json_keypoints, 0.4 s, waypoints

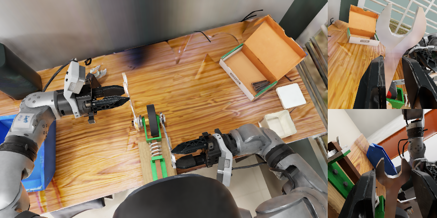R 159 -33 108, 1 100 8, 53 -8 85, 39. L 309 42 168, -8 -100 -6, -93 5 37, 20. Camera 87 15 698, 30 -8 -95, -27 -96 0
{"right": {"points": [157.1, -153.1, 97.9, 143.1, -31.2, 82.7, 174.2, -35.8, 132.9]}, "left": {"points": [318.2, 161.1, 175.2, 290.3, 42.7, 175.7, 327.5, 40.7, 160.7]}}

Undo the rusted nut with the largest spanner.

{"right": {"points": [153.6, -155.1, 89.5, 149.9, -34.7, 88.8, 159.9, -36.0, 106.1]}, "left": {"points": [325.6, 163.6, 172.0, 310.8, 44.2, 166.1, 328.9, 44.0, 157.6]}}
